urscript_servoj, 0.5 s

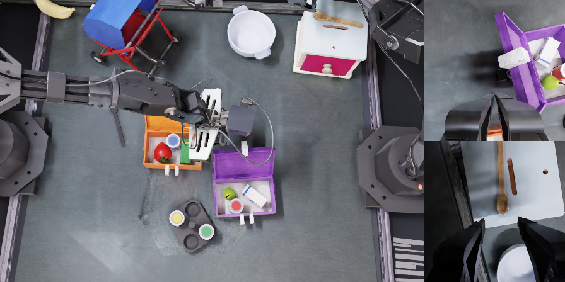R joints -48 31 -24 -18 108 143, 355 -240 158, -10 -51 -86, -98 21 -1, 39. L joints 7 18 9 -13 33 25, 35 -52 95, -6 -52 -85, -99 12 0, 0. Camera -196 -25 939, 26 0 -97, 4 -100 1
servoj([-0.8464, 0.5341, -0.4211, -0.3217, 1.8896, 2.4945]) # right
rq_move(97) # right
servoj([0.1136, 0.3163, 0.1613, -0.2187, 0.5712, 0.4334]) # left
rq_move(255) # left

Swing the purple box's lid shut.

servoj([-0.8411, 0.5214, -0.4048, -0.3150, 1.8933, 2.5019]) # right
rq_move(94) # right
servoj([0.1205, 0.2940, 0.1595, -0.2319, 0.5712, 0.4498]) # left
